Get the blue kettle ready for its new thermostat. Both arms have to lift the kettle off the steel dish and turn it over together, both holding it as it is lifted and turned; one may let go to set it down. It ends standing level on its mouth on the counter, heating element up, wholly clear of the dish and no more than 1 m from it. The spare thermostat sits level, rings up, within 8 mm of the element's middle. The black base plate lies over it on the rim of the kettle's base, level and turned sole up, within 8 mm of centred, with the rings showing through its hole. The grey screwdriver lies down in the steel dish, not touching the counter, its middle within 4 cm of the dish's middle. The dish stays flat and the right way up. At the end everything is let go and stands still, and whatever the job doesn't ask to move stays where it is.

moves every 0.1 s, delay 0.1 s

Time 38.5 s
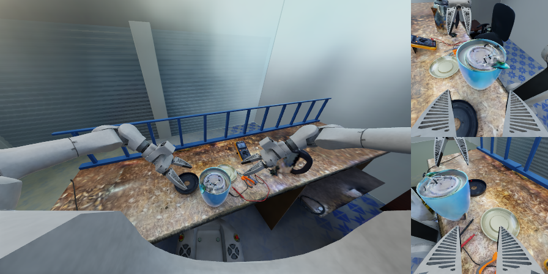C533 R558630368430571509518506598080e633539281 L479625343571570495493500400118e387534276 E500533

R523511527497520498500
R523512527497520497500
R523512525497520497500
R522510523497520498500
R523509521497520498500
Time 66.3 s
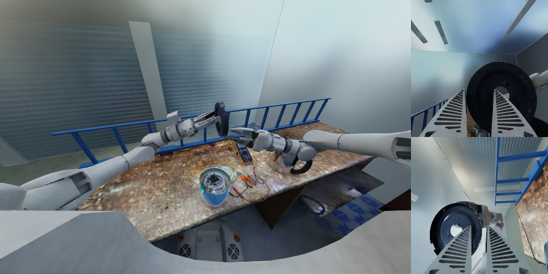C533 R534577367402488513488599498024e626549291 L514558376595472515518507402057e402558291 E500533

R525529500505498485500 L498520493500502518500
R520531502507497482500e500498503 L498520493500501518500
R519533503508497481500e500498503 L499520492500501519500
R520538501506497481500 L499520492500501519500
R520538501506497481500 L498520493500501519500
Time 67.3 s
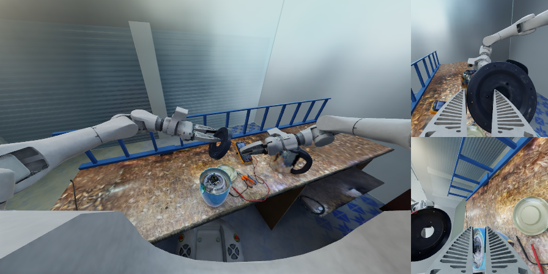C533 R554609371412547508547584526024e628543290 L514580365593536508504510401057e392536289 E500533

R520532504508497481500 L499518493500502519500
R520532504508497481500 L499518493501502518500
R520532503508496481500 L501517491500502518500
R520532503508496481500 L501517490500503518500
R520532503508497481500 L502516491500503518500
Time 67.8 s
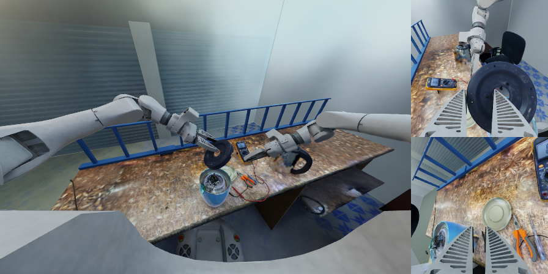C533 R562624373429569512567563539024e630541288 L513590361578562504498508400057e394530293 E500533

R520533503507497481500 L502515491500503517500
R521533502507497481500e502505494 L503515491501503517500
R520533502507496481500e502507494 L503516491501503518500
R520539496506496481500 L503516491500503518500
R518535497506497482500 L503513492500502516500
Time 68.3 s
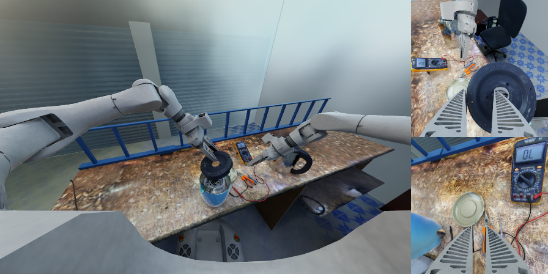C533 R572639376454586521581532550024e631541285 L512601356555584499492505400056e403524304 E500533

R515528500506497485500 L503510494501502513500
R513525498504497488500 L503508496501502511500
R508517496501498493500 L503503498501501506500
R506514496501499494500 L502501500500501505500
R509515497502499493500 L500505499500501506500e513484508
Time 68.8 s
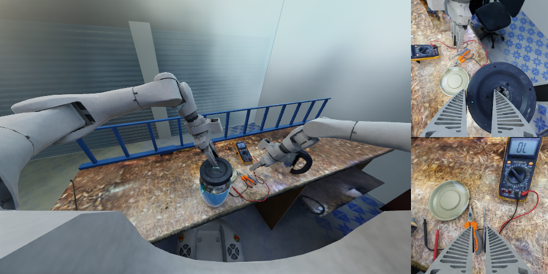C533 R578647378469591528583512554024e631543284 L513606352539592497489502401056e413518313 E500533

R507516495501498494500 L501504499501501505500e513482508
R507514496501499495500 L502500503502500504500
R506512497501499495500 L501500503501500503500
R505512496500499496500 L501502501500500503500
R505511497500499496500 L500502500500500503500
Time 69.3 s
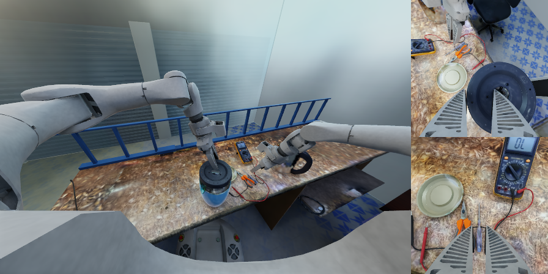C533 R580650378475592530583505555024e631544284 L513607352533594497488501401056e418513316 E500533

R506511497501499495500 L501502500500501503500e510487504
R505511496501499496500 L500502500500501503500e509486504
R503509495 L502497505
R503507496 L502498504
R503505497 L502500502
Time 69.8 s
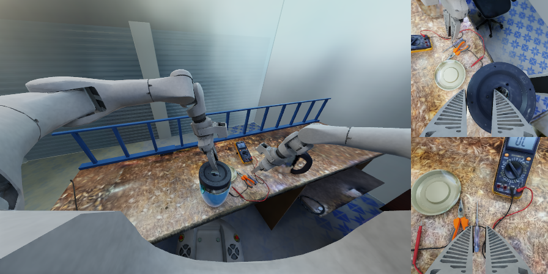C533 R580652378478592531583501555024e631545284 L513608351529596496487500401056e421510317 E500533

R503505497 L502500501
R503505497 L501500501
R503505497 L501500501
R502504497
R501503498
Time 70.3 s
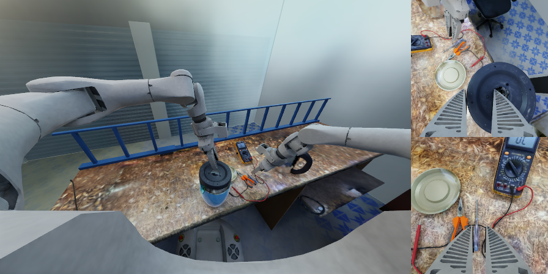C533 R581653378479593531583501556024e630545284 L513608351529596497487501401056e421510317 E500533

hold
hold
hold
R499503500 L500502500
R498505501 L500504500
R498506501501500501500 L500506500
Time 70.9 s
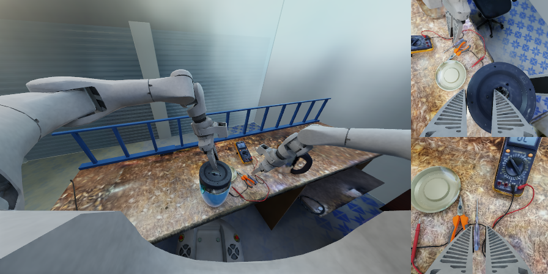C533 R581654377479593530583501556024e630545284 L513608352529596497487501401056e421510317 E500533

R499506502 L499507500
R499506500501500501500 L499507500
R498506501 L499507501e501497500
R498507500501500501500 L499507501499500500500e501496500
R499504500 L499502503
